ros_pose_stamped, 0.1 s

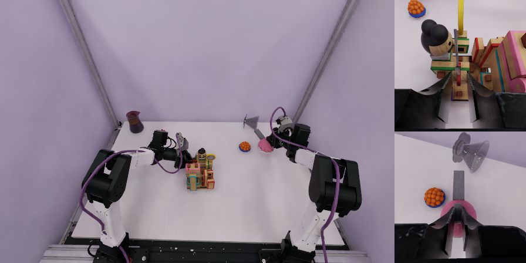R 509 -344 139, 89 31 -33, 32 -95 0, 11. L 368 48 110, 1 -97 -24, -100 -2 3, 24. Camera -126 16 825, 70 2 -71, 2 -100 -1
right_pose: {position: {x: 0.5095, y: -0.3439, z: 0.1392}, orientation: {x: -0.806, y: -0.133, z: -0.569, w: 0.097}}
right_gripper: {position: 0.0107}
left_pose: {position: {x: 0.3680, y: 0.0480, z: 0.1103}, orientation: {x: 0.569, y: -0.544, z: 0.432, w: 0.440}}
left_gripper: {position: 0.0237}

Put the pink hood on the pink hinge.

right_pose: {position: {x: 0.5267, y: -0.3109, z: 0.1590}, orientation: {x: -0.794, y: -0.158, z: -0.578, w: 0.103}}
right_gripper: {position: 0.0000}
left_pose: {position: {x: 0.3682, y: 0.0529, z: 0.1042}, orientation: {x: 0.587, y: -0.536, z: 0.424, w: 0.434}}
left_gripper: {position: 0.0000}
